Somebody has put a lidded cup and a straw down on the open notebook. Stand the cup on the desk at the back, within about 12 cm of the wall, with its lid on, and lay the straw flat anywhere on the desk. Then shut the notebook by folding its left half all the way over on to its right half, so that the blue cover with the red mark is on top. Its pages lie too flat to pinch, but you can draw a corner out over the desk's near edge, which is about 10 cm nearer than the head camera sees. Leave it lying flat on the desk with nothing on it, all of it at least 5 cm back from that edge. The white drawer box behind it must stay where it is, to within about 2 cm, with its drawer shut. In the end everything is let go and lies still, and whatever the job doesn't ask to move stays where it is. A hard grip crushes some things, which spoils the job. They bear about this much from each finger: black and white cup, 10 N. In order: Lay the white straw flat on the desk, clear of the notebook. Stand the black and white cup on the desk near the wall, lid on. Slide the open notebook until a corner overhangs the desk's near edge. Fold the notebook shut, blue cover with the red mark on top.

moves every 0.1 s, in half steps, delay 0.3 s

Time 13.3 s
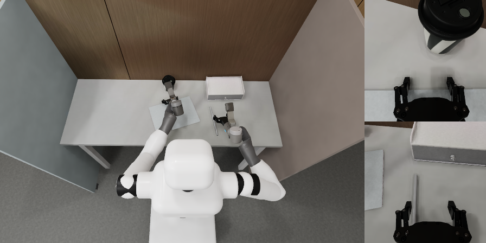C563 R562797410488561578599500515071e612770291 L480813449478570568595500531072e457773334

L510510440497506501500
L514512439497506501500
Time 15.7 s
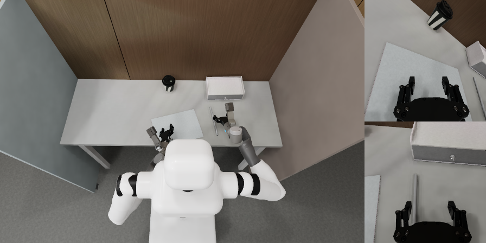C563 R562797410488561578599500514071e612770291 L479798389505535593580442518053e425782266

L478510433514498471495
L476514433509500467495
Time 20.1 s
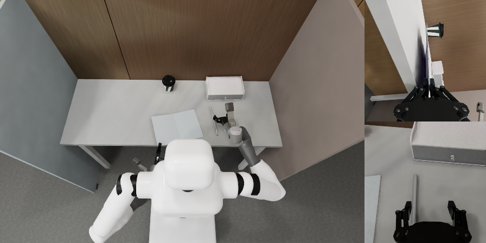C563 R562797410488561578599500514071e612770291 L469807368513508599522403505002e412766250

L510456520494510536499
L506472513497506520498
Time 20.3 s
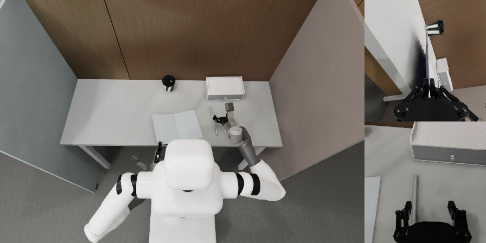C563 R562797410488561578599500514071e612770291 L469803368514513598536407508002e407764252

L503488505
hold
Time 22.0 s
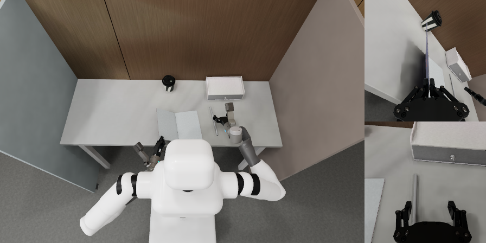C563 R562797410488561578599500514071e612770291 L472793374517525595565424508002e402764258

L524472542505512535498
L517482525504508520499e475500580
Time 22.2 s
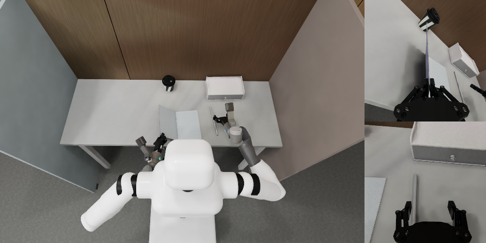C563 R562797410488561578599500514071e612770291 L474790377517528594575434506002e402766263

L505492510503502505499e473490554
L503498503
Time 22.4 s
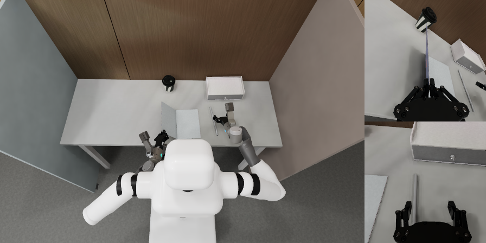C563 R562797410488561578599500514071e612770291 L476787381518530594583444502002e401768269

hold
hold
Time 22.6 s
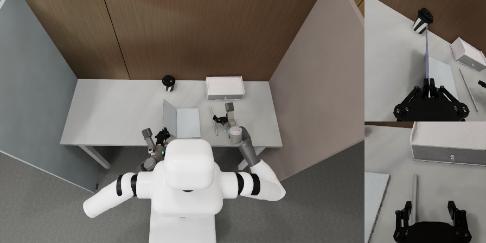C563 R562797410488561578599500514071e612770291 L477786383518530594586448501002e400769275

hold
hold
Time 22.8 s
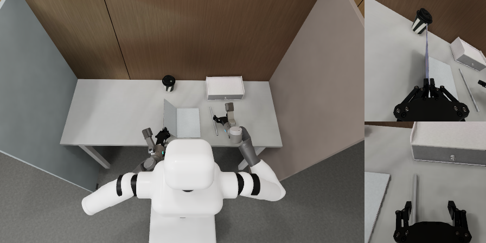C563 R562797410488561578599500514071e612770291 L477786383518530594586449500002e398768277

L506492525497506516499
L512484553494510530499
L513478561500510536498
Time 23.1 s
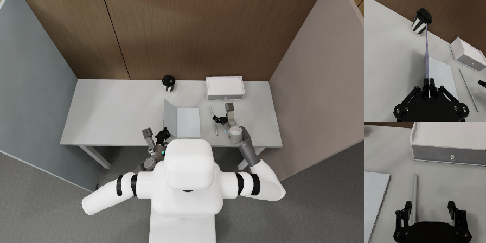C563 R562797410488561578599500514071e612770291 L477786383518530594586449500002e398768278

L515480556503510535498
L524484542503510535498
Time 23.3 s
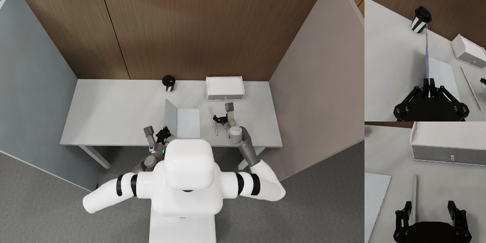C563 R562797410488561578599500514071e612770291 L479785386519533592589455498002e399769281

L527486532505510535498
L532490524505510535498
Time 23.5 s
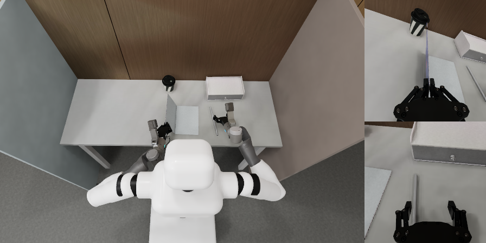C563 R562797410488561578599500514071e612770291 L480784392518536592594468495002e402772288

L533494520505510535498
L537496517505508535498
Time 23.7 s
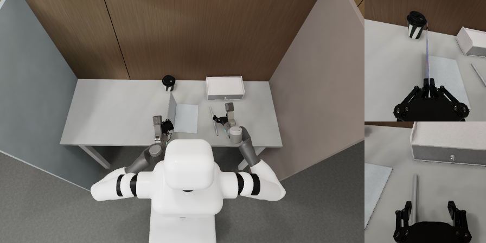C563 R562797410488561578599500514071e612770291 L482782396516537592598480491002e404774294

L536500512507508536499e546522532
L538504506507506534498e552524522
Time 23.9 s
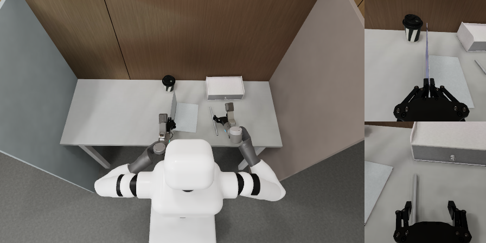C563 R562797410488561578599500514071e612770291 L485782398515537592599493487002e407775299

L540512501505504535498
L543512498505502535499
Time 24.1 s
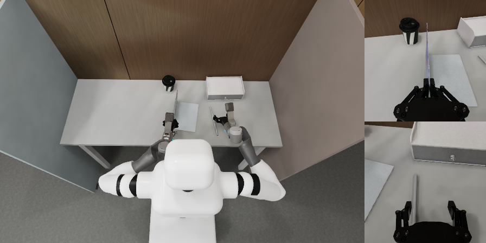C563 R562797410488561578599500514071e612770291 L489781400512537592599507484002e411777304

L544512496507502536498
L543518491507502536499e564524498
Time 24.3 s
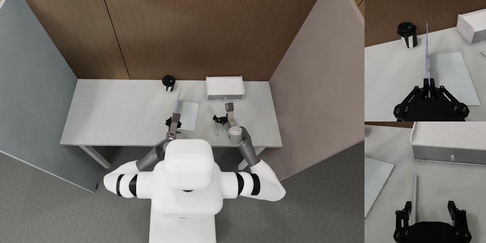C563 R562797410488561578599500514071e612770291 L492782400509536593597520483002e416779306

L543522491506502538498e568526487
L542534489501500534498
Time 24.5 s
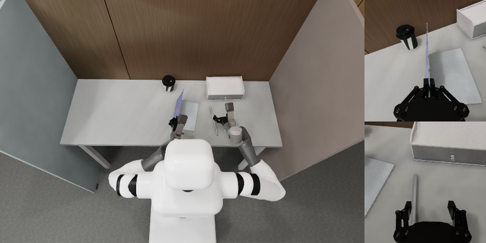C563 R562797410488561578599500514071e612770291 L496783400504535594593533483002e422781309

L539532490503500535499
L543530491501506509540
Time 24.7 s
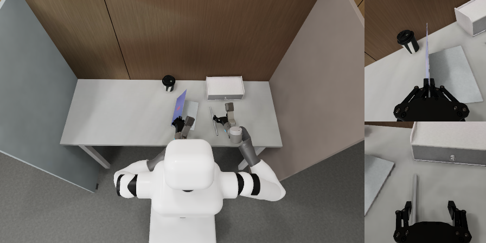C563 R562797410488561578599500514071e612770291 L500783400500531595587546485002e428783309

L547532491496514480540e505508479
L545536492491514470540e498508468
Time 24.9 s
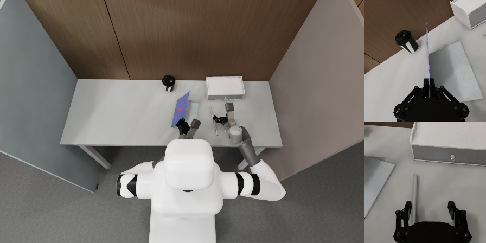C563 R562797410488561578599500514071e612770291 L504787399496530595581557485002e433785309

L538548488487510470540
L537546489489508471529
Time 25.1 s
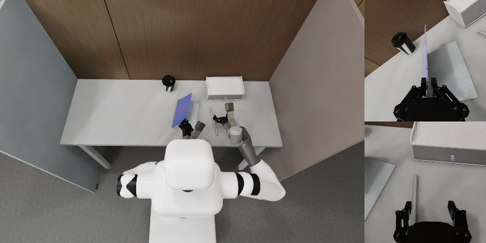C563 R562797410488561578599500514071e612770291 L509789398500530595581556483021e436785309

L537546489489506471516
L535548489486504472500
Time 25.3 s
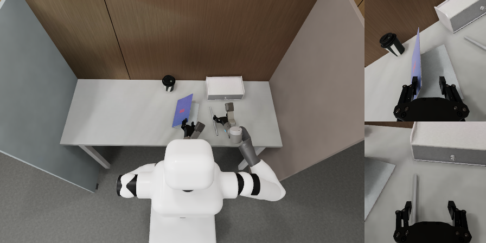C563 R562797410488561578599500514071e612770291 L514792397508532594586546477050e435786306

L535546491486504472500
L523540493484502473500
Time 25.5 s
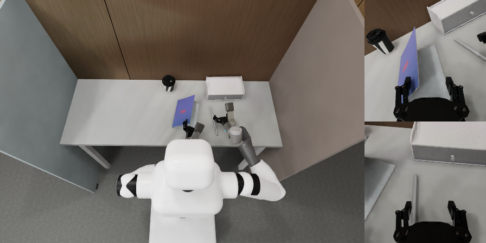C563 R562797410488561578599500514071e612770291 L518796396515534593590535473070e435786305

L510538495484500473500
L503534499484496473500
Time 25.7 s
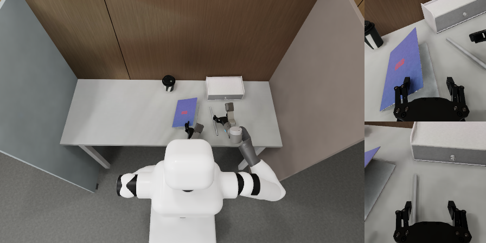C563 R562797410488561578599500514071e612770291 L522800395520536591592524470072e436787303

L498536499483496475500
L498534499490496486500
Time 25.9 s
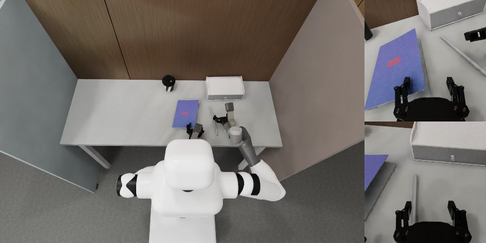C563 R562797410488561578599500514071e612770291 L525804395525539589594513468072e436787302

L496534499
L497526497
